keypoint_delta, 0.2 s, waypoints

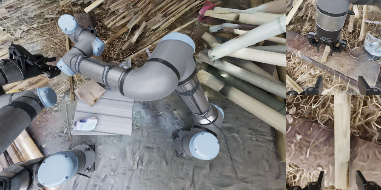R -324 665 558, -11 93 34, 63 33 -70, 54. L -391 525 355, 41 61 68, 79 14 -60, 60. Camera 765, 6 94 34, 100 -7 0

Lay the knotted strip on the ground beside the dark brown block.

R513497518502501504508502497 L500500500496499502503500497
